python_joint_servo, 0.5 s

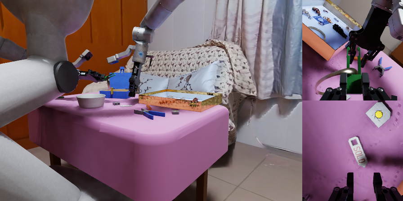R joints 78 47 -119 -103 27 34 45, 279 -171 56, -18 15 -97, 97 17 -16, 25. L joints -13 37 51 -77 -53 0 -56, 317 -1 120, 9 -99 -8, -84 -11 52, 18. Camera -518 -566 180, 92 35 -17, 36 -93 -1
right.servo_j([1.356, 0.816, -2.075, -1.790, 0.472, 0.600, 0.781])
right.gripper.move(0.025)
left.servo_j([-0.223, 0.645, 0.896, -1.343, -0.930, -0.002, -0.981])
left.gripper.move(0.018)

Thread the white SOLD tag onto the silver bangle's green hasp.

right.servo_j([1.413, 0.714, -2.206, -1.914, 0.213, 0.644, 0.732])
right.gripper.move(0.026)
left.gripper.move(0.000)
